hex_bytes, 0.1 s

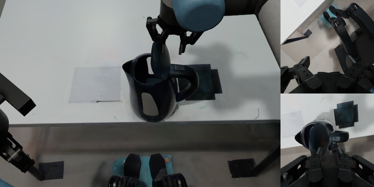R 81 565 483, 1 100 0, 99 -1 -12, 35. L -250 548 205, 2 100 5, 78 1 -63, 85. Camera 874, 0 85 52, 100 0 0

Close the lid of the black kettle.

80F7C8823800800800FFF800800800800800800002
